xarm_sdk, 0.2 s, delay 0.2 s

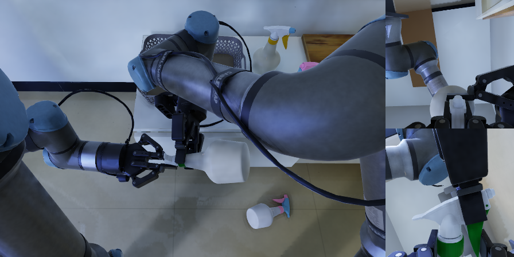R 297 3 595, -98 14 -10, 4 -38 -92, 48. L 307 33 568, -15 -98 13, 98 -14 11, 14. Camera 79 -4 1174, 46 -2 -89, -3 -100 1
right.set_servo_cartesian([297.2, 2.7, 594.9, -96.1, 21.6, 79.4])
right.set_gripper_position(467)
left.set_servo_cartesian([307.1, 32.9, 568.1, 38.9, 80.0, -59.6])
left.set_gripper_position(140)

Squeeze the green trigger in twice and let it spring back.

right.set_servo_cartesian([298.2, 3.3, 597.4, -96.2, 21.9, 79.4])
right.set_gripper_position(347)
left.set_servo_cartesian([307.3, 32.8, 568.5, 37.8, 80.1, -60.5])
left.set_gripper_position(27)
